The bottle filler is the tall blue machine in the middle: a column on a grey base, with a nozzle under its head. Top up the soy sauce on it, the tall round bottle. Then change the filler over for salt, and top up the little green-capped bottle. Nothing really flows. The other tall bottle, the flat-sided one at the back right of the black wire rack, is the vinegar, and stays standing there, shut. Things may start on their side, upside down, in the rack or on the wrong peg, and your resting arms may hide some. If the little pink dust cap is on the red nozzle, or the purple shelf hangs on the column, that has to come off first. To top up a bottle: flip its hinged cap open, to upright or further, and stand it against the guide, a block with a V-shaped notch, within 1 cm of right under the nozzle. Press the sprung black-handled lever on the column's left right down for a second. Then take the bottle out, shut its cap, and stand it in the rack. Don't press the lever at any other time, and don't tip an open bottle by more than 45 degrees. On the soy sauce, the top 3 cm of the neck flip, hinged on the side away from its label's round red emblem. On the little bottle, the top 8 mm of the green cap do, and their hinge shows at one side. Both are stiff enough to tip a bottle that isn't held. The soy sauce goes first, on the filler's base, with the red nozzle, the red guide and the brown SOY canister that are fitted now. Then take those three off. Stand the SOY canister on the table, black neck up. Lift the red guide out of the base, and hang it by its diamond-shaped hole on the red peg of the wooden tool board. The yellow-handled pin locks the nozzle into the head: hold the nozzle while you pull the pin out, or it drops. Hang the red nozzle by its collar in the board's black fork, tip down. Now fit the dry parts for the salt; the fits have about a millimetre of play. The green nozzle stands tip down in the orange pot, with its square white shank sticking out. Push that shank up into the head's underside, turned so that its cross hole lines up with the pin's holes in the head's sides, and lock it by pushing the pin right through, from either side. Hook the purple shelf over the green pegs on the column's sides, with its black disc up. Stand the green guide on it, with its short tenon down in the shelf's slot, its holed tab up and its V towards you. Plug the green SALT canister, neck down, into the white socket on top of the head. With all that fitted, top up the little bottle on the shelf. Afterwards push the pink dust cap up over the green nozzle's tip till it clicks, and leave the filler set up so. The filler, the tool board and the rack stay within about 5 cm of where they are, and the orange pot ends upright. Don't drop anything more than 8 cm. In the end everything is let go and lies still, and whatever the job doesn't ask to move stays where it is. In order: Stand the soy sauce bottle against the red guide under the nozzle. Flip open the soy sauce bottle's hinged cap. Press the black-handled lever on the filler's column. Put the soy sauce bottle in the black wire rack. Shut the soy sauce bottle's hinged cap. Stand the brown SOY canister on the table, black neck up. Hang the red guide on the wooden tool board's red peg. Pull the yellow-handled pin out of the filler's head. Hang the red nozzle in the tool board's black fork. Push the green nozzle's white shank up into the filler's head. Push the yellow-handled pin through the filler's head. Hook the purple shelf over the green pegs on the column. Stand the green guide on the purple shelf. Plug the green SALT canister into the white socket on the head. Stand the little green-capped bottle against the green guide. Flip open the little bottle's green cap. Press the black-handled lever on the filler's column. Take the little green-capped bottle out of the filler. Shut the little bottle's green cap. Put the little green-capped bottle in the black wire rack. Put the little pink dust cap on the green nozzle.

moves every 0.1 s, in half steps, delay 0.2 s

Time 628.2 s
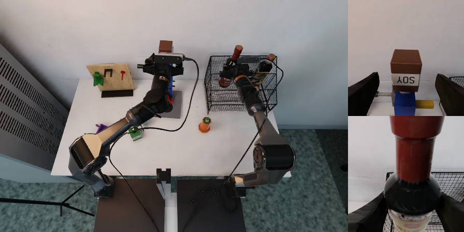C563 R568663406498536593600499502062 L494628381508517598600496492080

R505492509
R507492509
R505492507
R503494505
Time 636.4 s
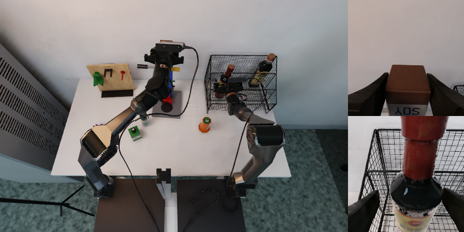C563 R569695409499532595600496502091 L495627394508516598600496493050

L500478500
L500472498
L500468498
L501466496506502499490
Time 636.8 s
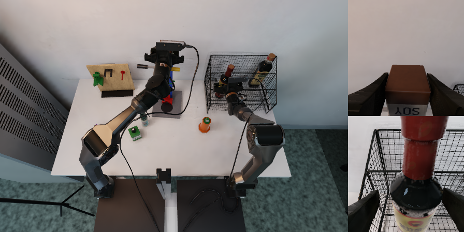C563 R569695409499532595600496502091 L495627394507518598600497493050

L501460496506502499490
L501454496508502499490
L501452494509502497490
L501448494511504498490
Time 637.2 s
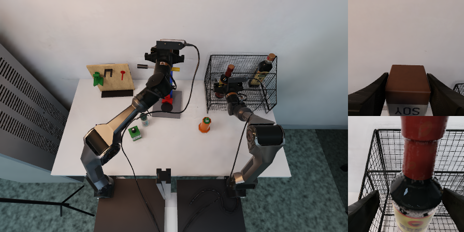C563 R569695409499532595600496502091 L495627395506521598600497495050

L499442494513504498490
L499440492513504496490
L499442492513504496490
L499442492515506496490
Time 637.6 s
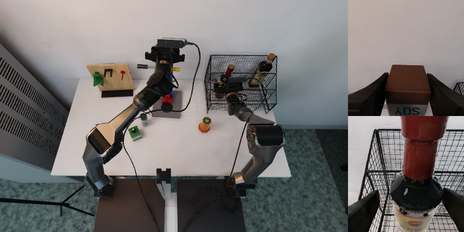C563 R569695409499532595600496502091 L495627395505523597600498495050

L500442490515506495490
L500442490515506495490
L500442490515506495490
L500442490515506495490
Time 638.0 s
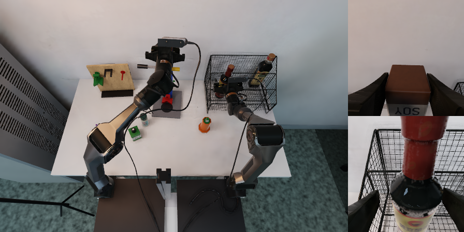C563 R569695409499532595600496502091 L495627395505523597600499495050

L498442489515506495490
L500442490515506495490
L500448490515506495490
L499452492513506496490
L499458492513506496490
L499462494511506498490
L501466494511506498490
L501470496509506497490
L501476496508506499490
L500480498508506499490
L500484498506506501490
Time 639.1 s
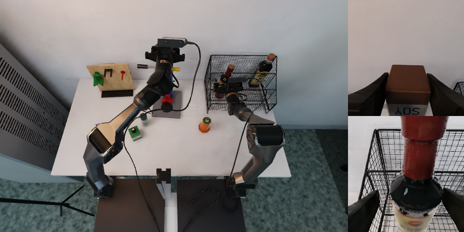C563 R569695409499532595600496502091 L495627395505523597600498495050

L500490498504504501490
L500500500500500500490
hold
hold
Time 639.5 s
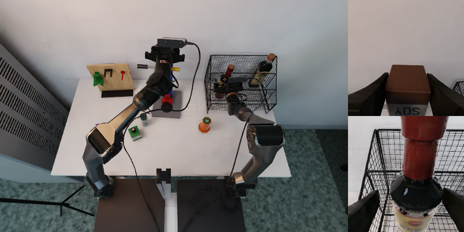C563 R569695409499532595600496502091 L495627395506523597600498494050

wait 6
L500502500
L500504500498500500490
hold
hold
L500498500
L500492498
L500490498
L500484498
L498478498
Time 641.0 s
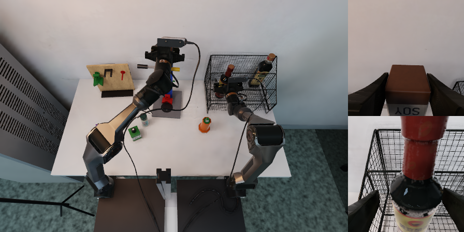C563 R569695409499532595600496502091 L495627395506524597600498495050

L500500500500500500490
hold
hold
hold
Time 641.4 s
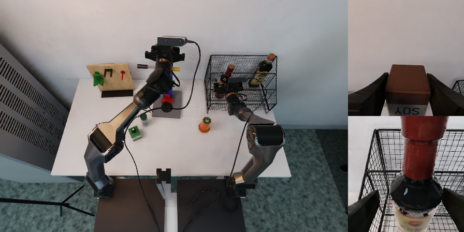C563 R569695409499532595600496502091 L495627395506525597600498495050

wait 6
L500500500500500502490
L500500500498502502490
L500502500497504504490
L500502500495504505490
L500502500497502506490
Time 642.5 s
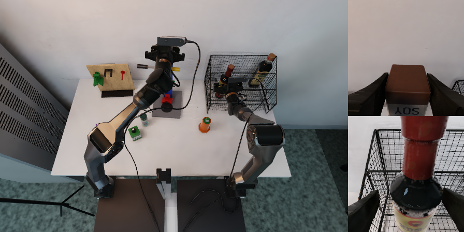C563 R569695409499532595600496502091 L495627395506526596600498494050

hold
L500496498
L500490498
L500490498
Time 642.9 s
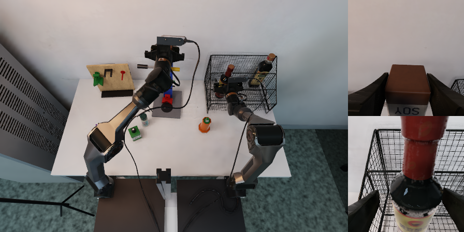C563 R569695409499532595600496502091 L495627395507527596600498494050

L498484498
L498478498
L498478498
L499472496
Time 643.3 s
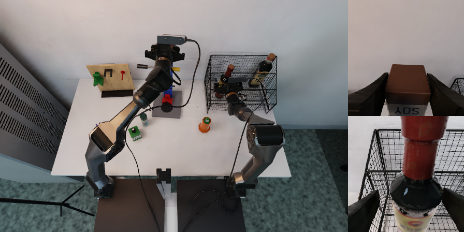C563 R569695409499532595600496502091 L495627395506529595600498494050

L497466495
L497466495
L497460495506502501490
L497454493508502501490
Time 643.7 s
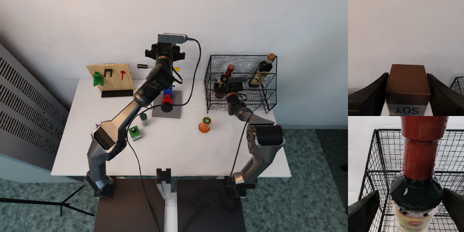C563 R569695409499532595600496502091 L495627396506531595600499494050

L500500500500500500490
hold
L500496500
L500494502
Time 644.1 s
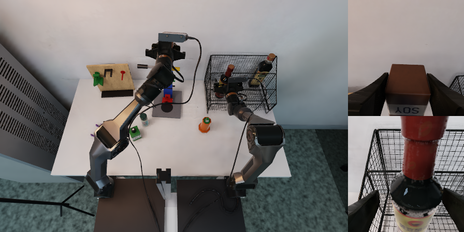C563 R569695409499532595600496502091 L495627396505533594600499495050

L500494502
L500494502
L500494502
L500494502
L500494502
L500494502
L500494502
L500496502504502501490
L500498502506504499490
L500498502506506499490
L499498504506504499490
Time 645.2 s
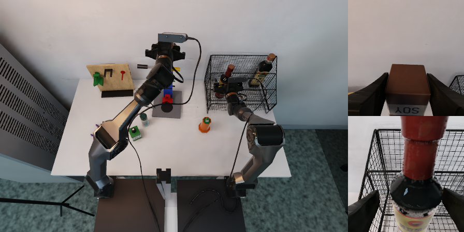C563 R569695409499532595600496502091 L495627395506532594600499494050

L499498504
L499492504
L499486504
L499484504
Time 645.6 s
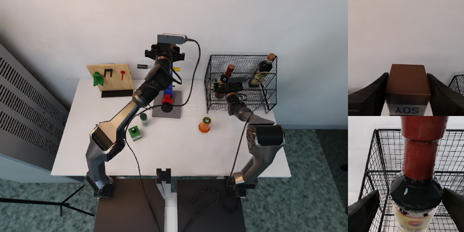C563 R569695409499532595600496502091 L495627395508531595600499492050

L498480502
L498474502
L498472502
L498468500
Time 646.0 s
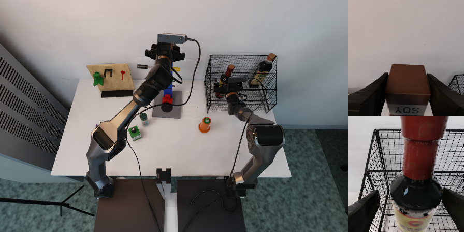C563 R569695409499532595600496502091 L495627395507532594600499493050

L496462499507502497490
L496462499507502497490
L496456497507502497490
L495450493509502497490
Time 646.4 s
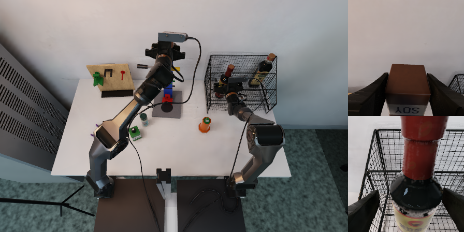C563 R569695409499532595600496502091 L496627396506534594600499493050

L495450491509502497490
L495446491511504496490
L495440491513504496490
L496438489515504496490
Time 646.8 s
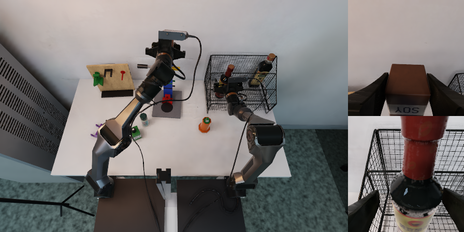C563 R569695409499532595600496502091 L496627396506537593600499494050

L500500500500500500490
hold
L500492500
L500492500
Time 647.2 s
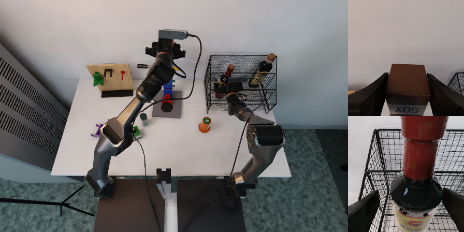C563 R569695409499532595600496502091 L496627396506538592600499494050

L498492500
L500492500
L500492500
L500492500
L500492500
L498492500
L498492498
L498492498507500497490
L498492498509500497490
L496490497511500496490
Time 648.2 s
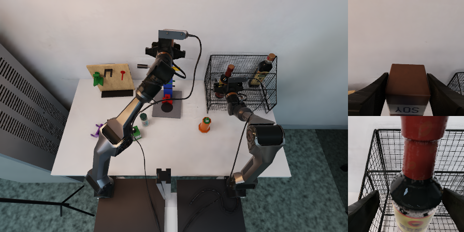C563 R569695409499532595600496502091 L496627396506538592600499494050

L496490497513500494490
L496490499513500494490
L496490499513500494490
L496488499511500496490
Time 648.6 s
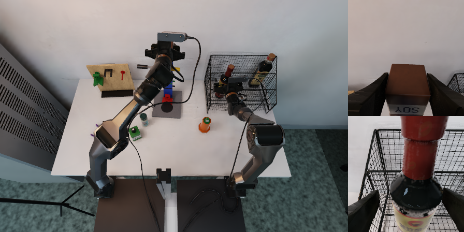C563 R569695409499532595600496502091 L495627395507534594600497494050

L496488499511500496490
L498488500511500496490
L498488500511500498490
L498488502509502497490
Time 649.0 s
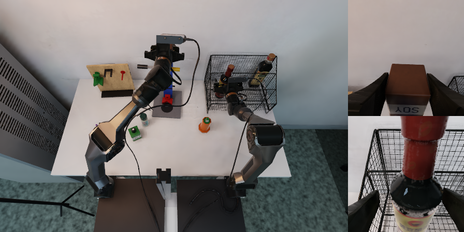C563 R569695409499532595600496502091 L495627394507530595600495494050

L498488502506502499490
L500488502
L498488502
L498488502
